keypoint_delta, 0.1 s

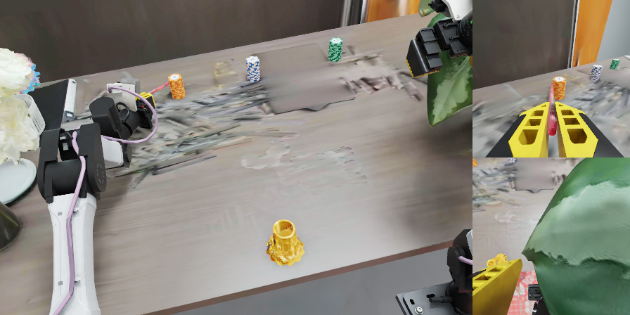R 319 394 586, -9 89 44, 98 0 19, 94. L -301 617 879, 31 0 95, 95 0 -31, 7. Camera 701, -7 70 71, 100 9 0

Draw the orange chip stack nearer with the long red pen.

R500500500 L530507493542504475559504479
